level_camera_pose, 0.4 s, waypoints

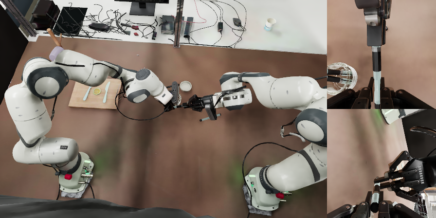R 136 1001 496, -89 45 6, -42 -87 27, 14. L 63 1032 501, 45 89 -3, -7 0 -100, 12. Camera 1168, 1 90 43, 100 -1 0
R534750374411545506458413527014 L516758375545589497493500400012

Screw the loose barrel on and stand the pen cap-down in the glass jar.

R533750374411545506458413527032 L516758375545589497493500400000
